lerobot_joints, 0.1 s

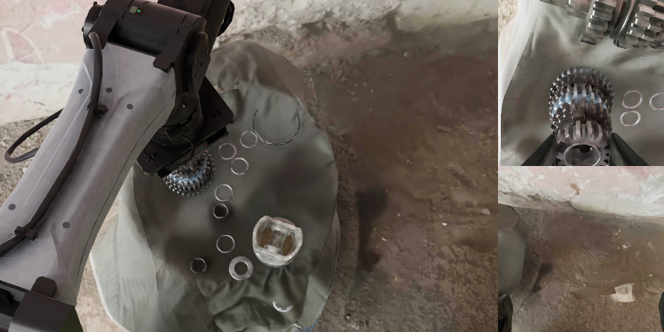R joints -12 77 98 -83 -6 -11, 280 -353 304, 49 0 -87, 1 -100 1, 98. L joints -37 126 110 -74 0 -54, 339 51 75, -1 0 -100, 28 -96 0, 34. Camera 92 60 764, 29 -10 -95, -33 -95 0
{"right_j1.pos": -12.0, "right_j2.pos": 76.7, "right_j3.pos": 98.2, "right_j4.pos": -82.5, "right_j5.pos": -5.9, "right_j6.pos": -11.1, "right_grip.pos": 100, "left_j1.pos": -37.3, "left_j2.pos": 126.0, "left_j3.pos": 110.2, "left_j4.pos": -74.3, "left_j5.pos": 0.4, "left_j6.pos": -53.6, "left_grip.pos": 35}

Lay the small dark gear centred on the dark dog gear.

{"right_j1.pos": -12.0, "right_j2.pos": 76.7, "right_j3.pos": 98.2, "right_j4.pos": -82.5, "right_j5.pos": -5.9, "right_j6.pos": -11.1, "right_grip.pos": 100, "left_j1.pos": -37.4, "left_j2.pos": 128.7, "left_j3.pos": 110.5, "left_j4.pos": -74.6, "left_j5.pos": 0.3, "left_j6.pos": -53.6, "left_grip.pos": 23}
